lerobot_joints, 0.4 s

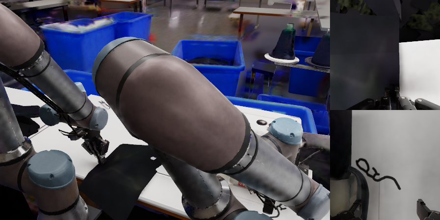R joints 53 -117 158 -142 -83 -125, 300 -291 56, 22 0 -98, -98 0 -22, 88. L joints 92 -95 149 -144 -107 5, 285 339 23, 0 -30 -95, 4 95 -30, 9. Camera -413 -256 713, 81 37 -47, 41 -91 0
{"right_j1.pos": 53.4, "right_j2.pos": -116.6, "right_j3.pos": 157.9, "right_j4.pos": -142.0, "right_j5.pos": -83.0, "right_j6.pos": -125.1, "right_grip.pos": 100, "left_j1.pos": 92.1, "left_j2.pos": -94.7, "left_j3.pos": 149.5, "left_j4.pos": -143.6, "left_j5.pos": -107.0, "left_j6.pos": 4.8, "left_grip.pos": 10}

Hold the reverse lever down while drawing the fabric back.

{"right_j1.pos": 53.4, "right_j2.pos": -116.6, "right_j3.pos": 157.9, "right_j4.pos": -142.0, "right_j5.pos": -83.0, "right_j6.pos": -125.1, "right_grip.pos": 100, "left_j1.pos": 92.2, "left_j2.pos": -95.7, "left_j3.pos": 150.3, "left_j4.pos": -143.3, "left_j5.pos": -107.0, "left_j6.pos": 5.0, "left_grip.pos": 0}
